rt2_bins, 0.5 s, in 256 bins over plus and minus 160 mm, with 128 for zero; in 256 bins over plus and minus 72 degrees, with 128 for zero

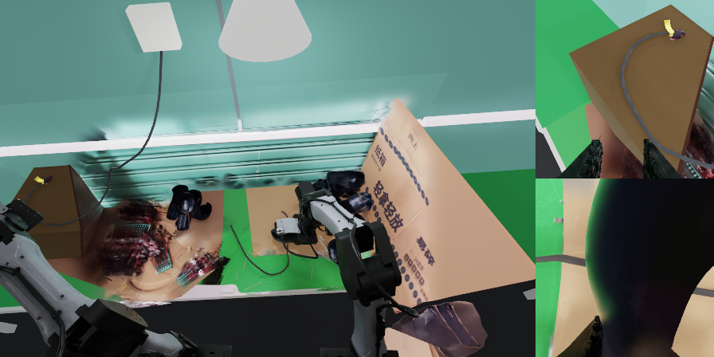R 352 -75 22, -5 25 -97, 99 12 -2, 23. L 250 612 351, 45 67 -59, 84 -54 3, 28. Camera -17 -23 865, 60 6 -80, 3 -100 -5

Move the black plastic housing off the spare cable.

0 132 134 171 129 128 121 200 128 128 128 128 128 128 179
